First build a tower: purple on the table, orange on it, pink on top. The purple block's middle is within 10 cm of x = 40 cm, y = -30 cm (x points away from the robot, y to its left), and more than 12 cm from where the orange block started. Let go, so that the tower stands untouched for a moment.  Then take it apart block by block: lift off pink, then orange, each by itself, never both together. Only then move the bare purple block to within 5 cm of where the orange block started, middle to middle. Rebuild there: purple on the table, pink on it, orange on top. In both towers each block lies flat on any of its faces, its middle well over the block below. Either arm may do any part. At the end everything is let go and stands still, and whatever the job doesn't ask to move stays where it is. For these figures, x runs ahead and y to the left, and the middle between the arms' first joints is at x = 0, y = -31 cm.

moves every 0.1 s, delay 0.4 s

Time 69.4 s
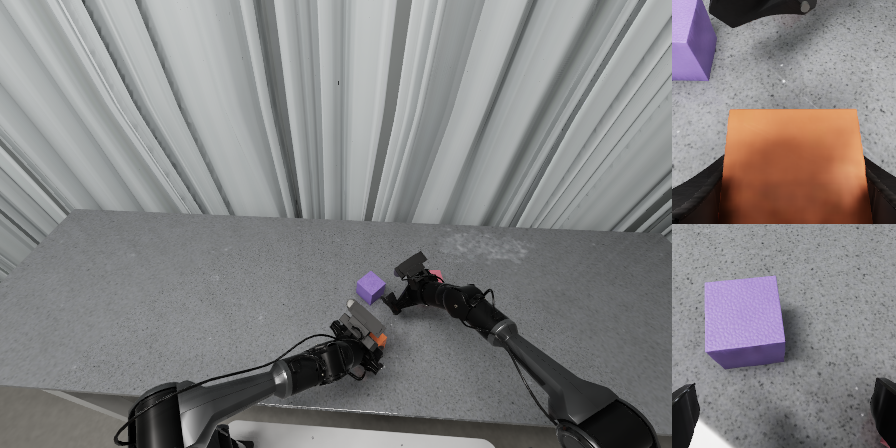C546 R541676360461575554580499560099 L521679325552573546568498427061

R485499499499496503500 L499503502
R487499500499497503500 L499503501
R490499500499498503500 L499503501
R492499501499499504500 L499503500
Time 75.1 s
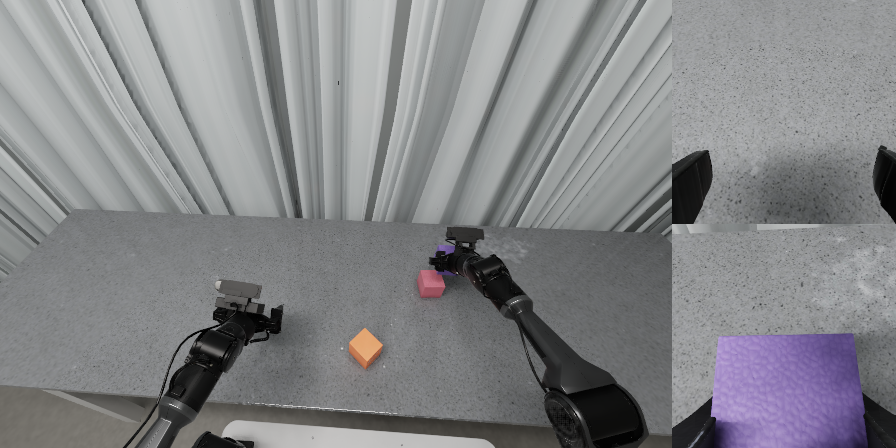C546 R584669380506573568599503489055 L452661340512565575599500484098

R541516508499514496490 L503495507
R535513507499511496490 L502496507
R525509506499507496490 L502497506
R521508505499505496490 L501498504
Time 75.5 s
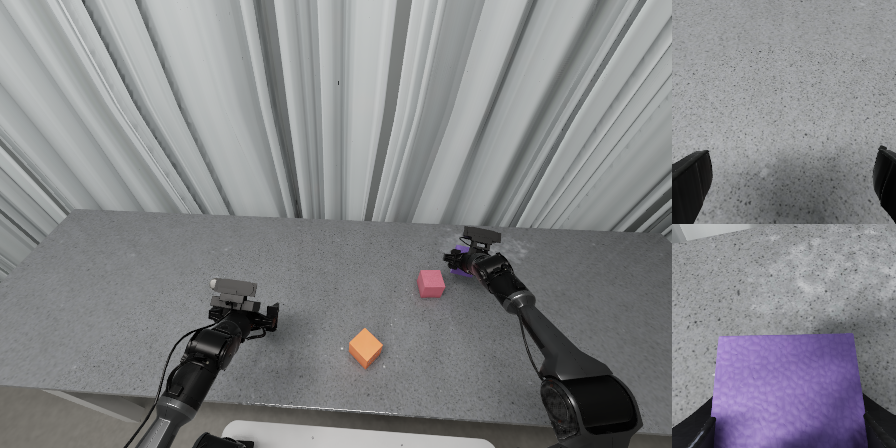C546 R597674382519574565595503470055 L451661340512565575599500484098

R520507505499505496490
R520506505499505496490
R519506505499504495490
R518505505499504495490
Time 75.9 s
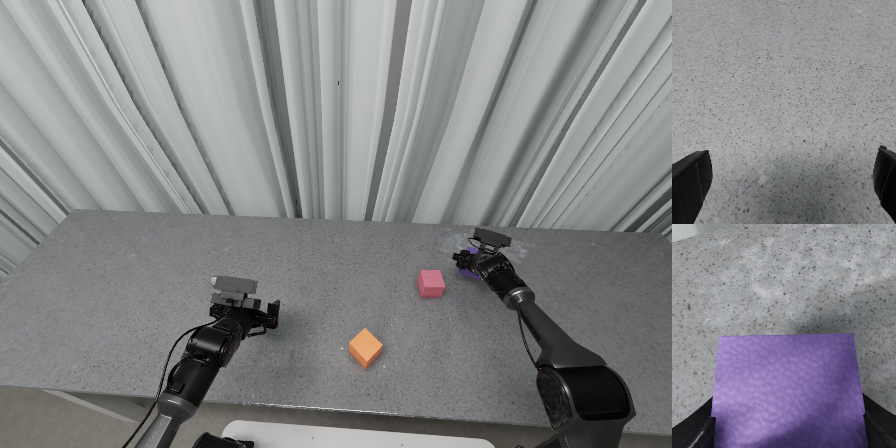C546 R604677383525574563592503460055 L452660342513564576599499484098

R518504505499504495490
R518503505499504495490
R518503504499504495490
R516502503499502495490
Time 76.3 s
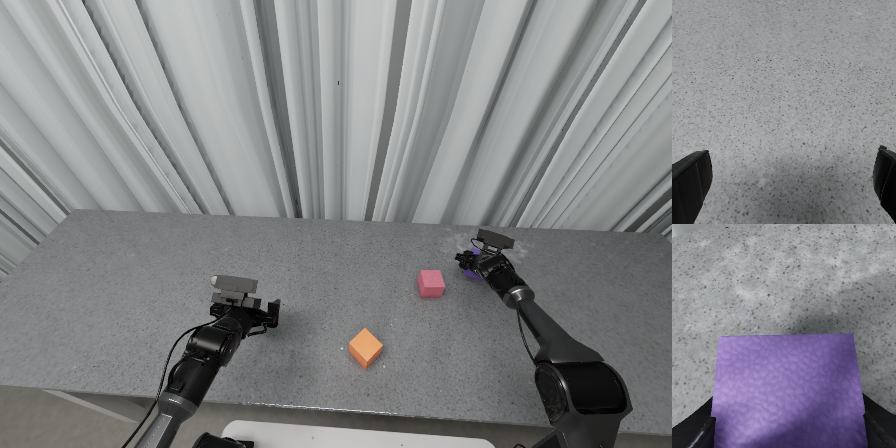C546 R608679383528574561590503456055 L452660342513564576599499484098

R513501502499501495490
R511500502499501495490
R510500502499501495490
R509501502499500495490
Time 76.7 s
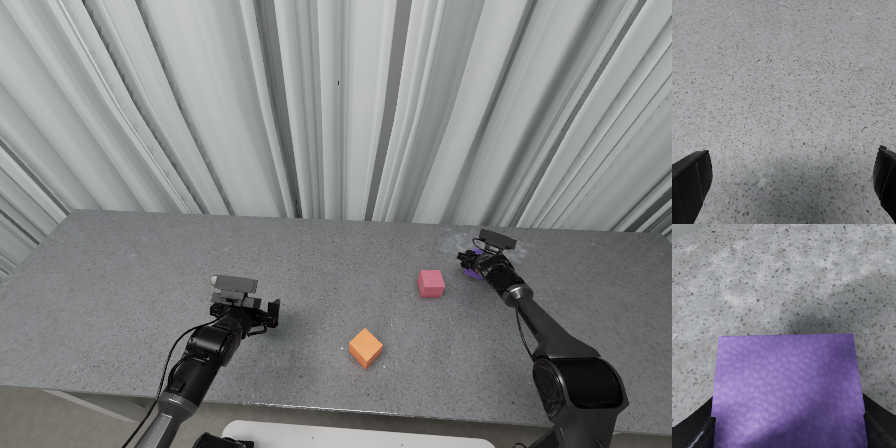C546 R610680384530574560588503452055 L452660342513564576599499484098

R509501502499500495490
R508501502499500496490
R506500501
R503499500
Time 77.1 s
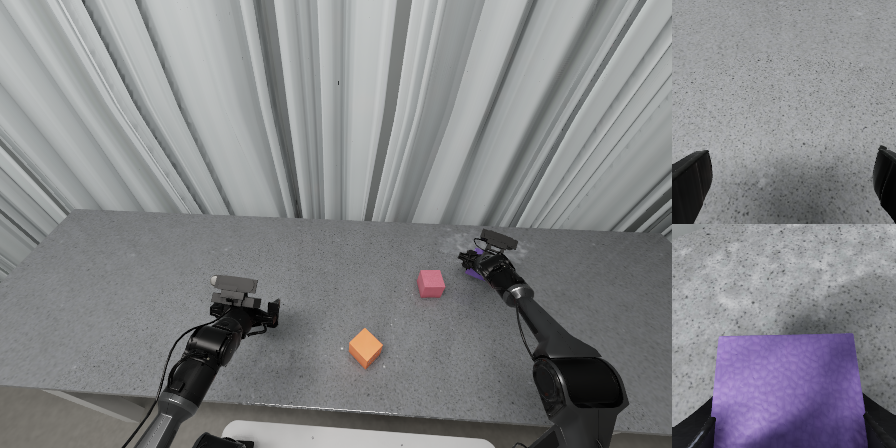C546 R611680384531574560588502452055 L452660342513564576599499484098

hold
hold
hold
R500511500
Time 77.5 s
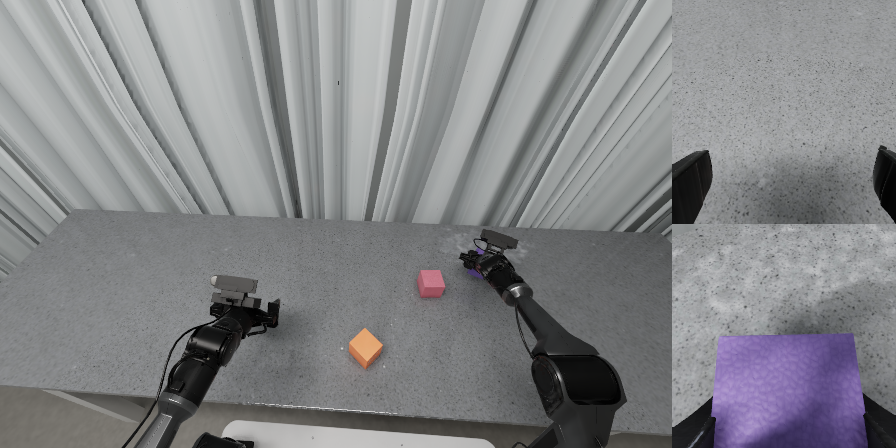C546 R613680385533573560588499452055 L452660342513564576599499484098

R501523499
R500529499
R499531499
R499525499
R499520498
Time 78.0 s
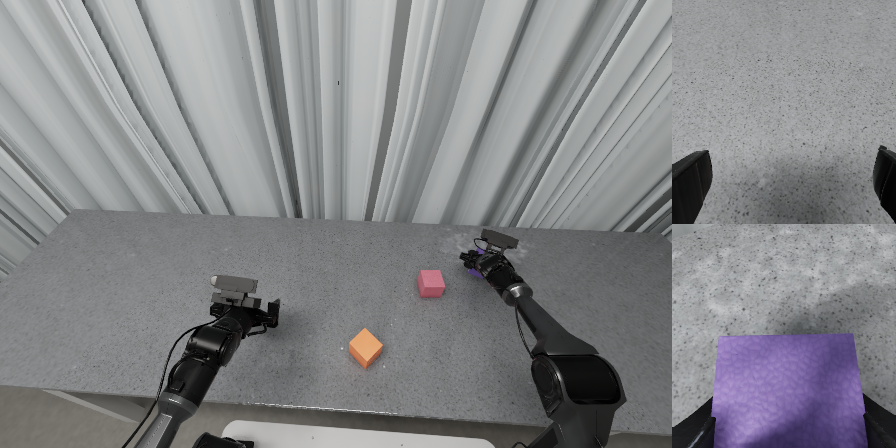C546 R613682385534572560588499452055 L452660342513564576599499484098

R499514497499500501526
R499509496498500501526
R500507496498500500517
R500506495
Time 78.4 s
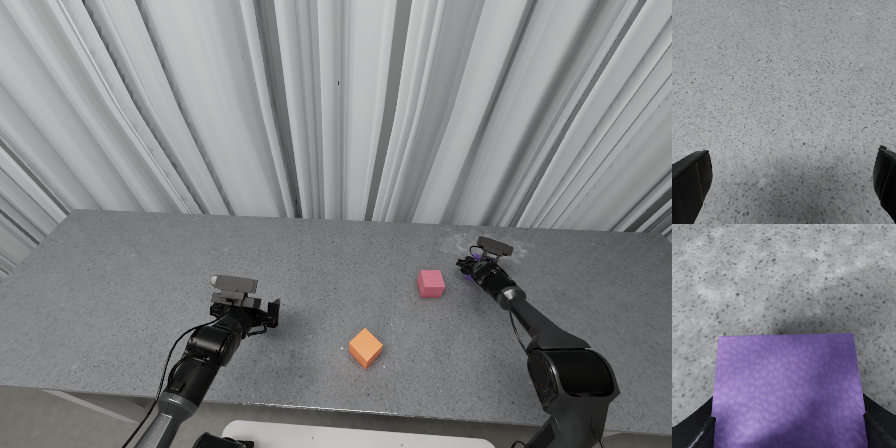C546 R613689385534572561588499452055 L452660342513564576599499484098

R500506495
R500507495
R500506496
R500480497499500500520
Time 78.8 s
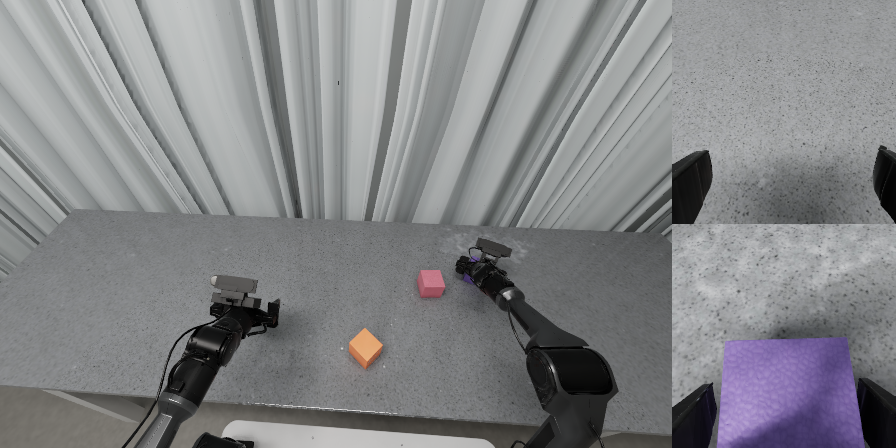C546 R613690386533572561588500452079 L452660342513564576599499484098

R500455499499500500520
R500458499500500500510
R500471499
R500488499
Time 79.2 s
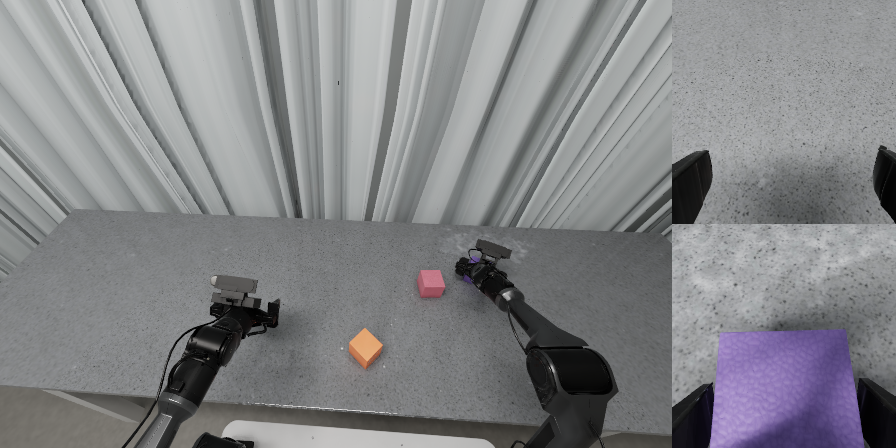C546 R613691385533573559588499452090 L452660342513564576599499484098

R500494501
R496505494
R492518487
R491520487
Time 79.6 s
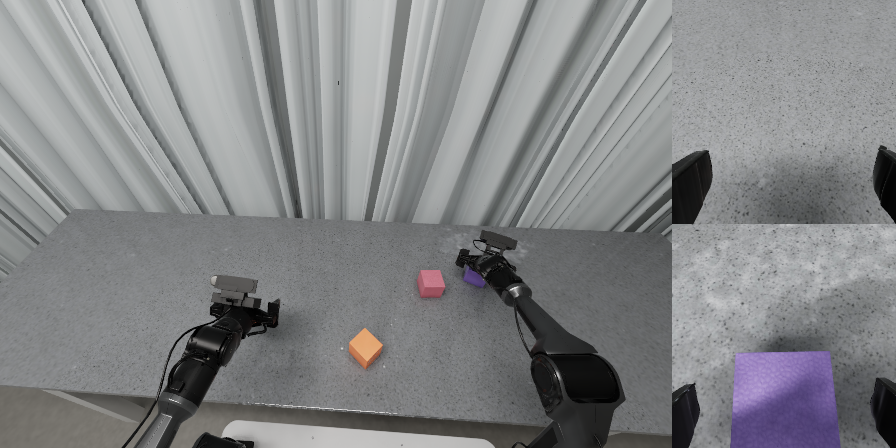C546 R613682384533574559588498452099 L452660342513564576599499484098

R487503484
R485484481
R481475477
R480476474499497500500
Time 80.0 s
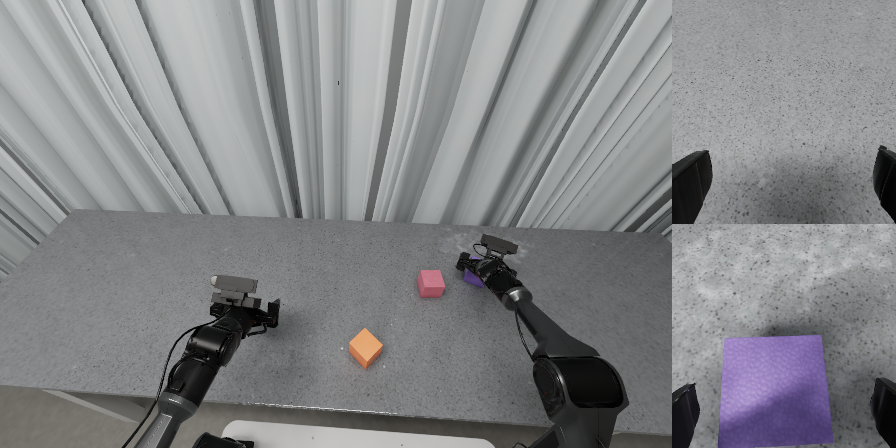C546 R613686381534574558587499451099 L452660342513564576599499484098

R474486474498493500500
R469492476497490499500
R463500480498486499500
R460505483498483499500
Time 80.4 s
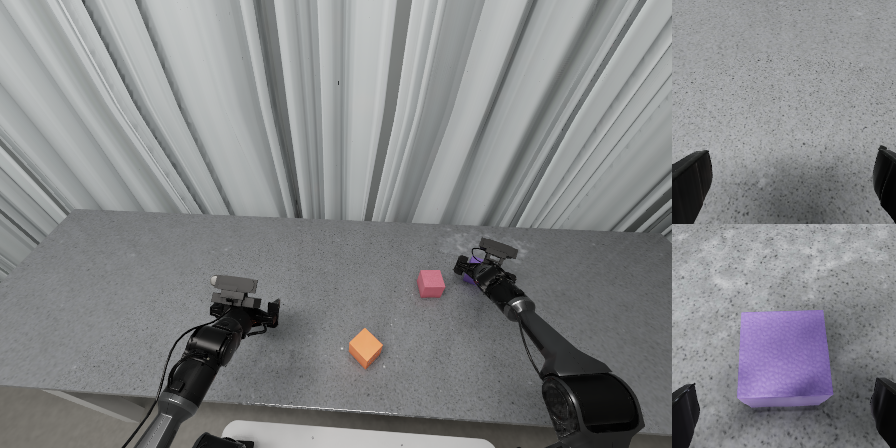C546 R607677375533572562588501453099 L452660342513564576599499484098

R458509486498481499500
R457509489498480500500
R458509491499481500500
R462508492499483500500
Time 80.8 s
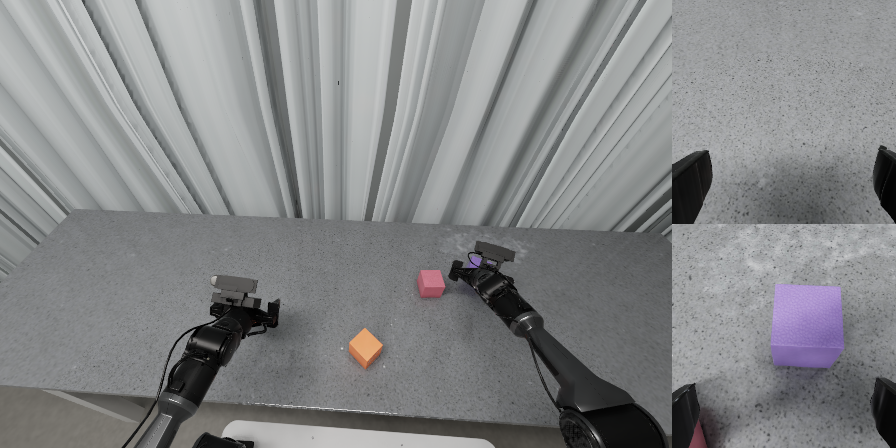C546 R596673368525572565593500464099 L452660342513564576599499484098

R467508494499486500500
R478508497499490500500
R480508497500492501500
R481508498500492501500
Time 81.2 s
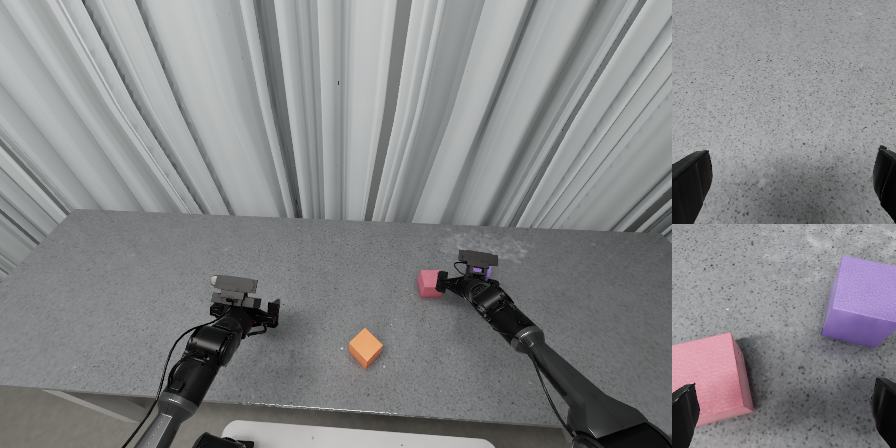C546 R584674364512573567599499483099 L452660342513564576599499484098

R481507498500493501500
R482507499499493501500
R483507499499494501500
R484507499499494501500
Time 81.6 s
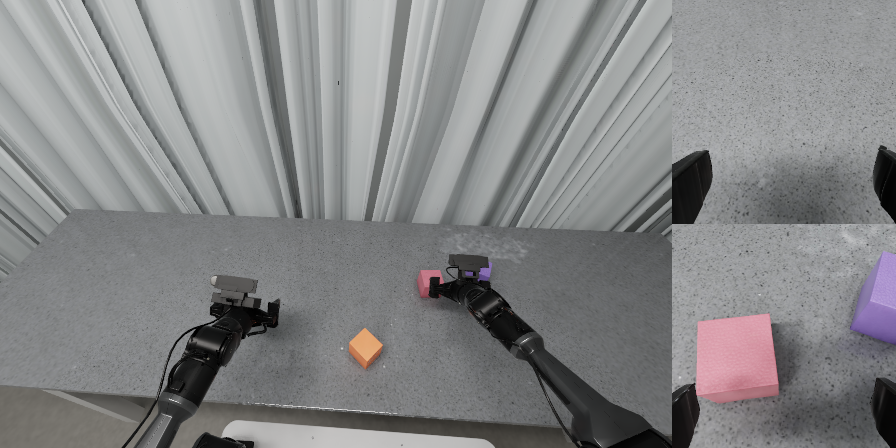C546 R579674362506573568600499492099 L452660342513564576599499484098

R484507499500494501500
R485507499500494501500
R487507500500495502500
R490507501500496502500
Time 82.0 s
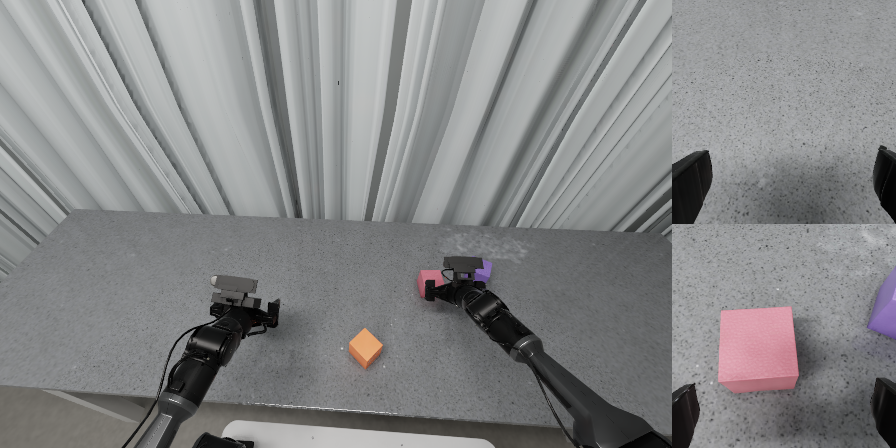C546 R576674361503573568600498497099 L452660342513564576599499484098

R491507502500497502500
R492507502
R493507502
R493507502
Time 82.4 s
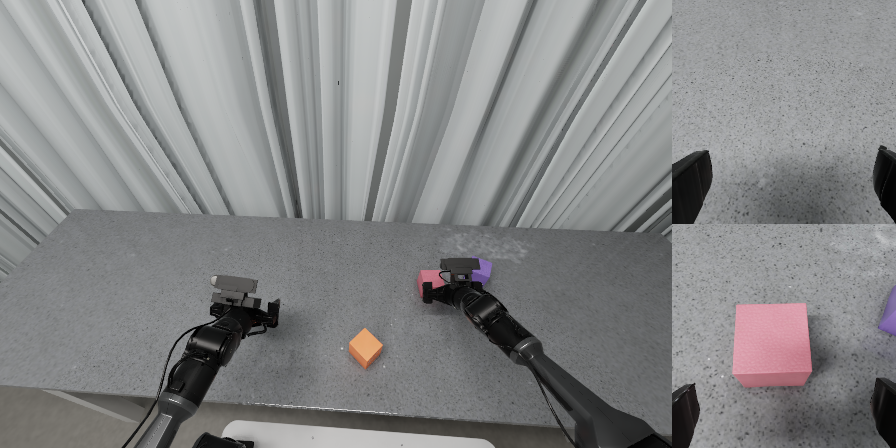C546 R574675360500573568600499501099 L452660342513564576599499484098

R494506502
R496505502
R497504501
R499503500
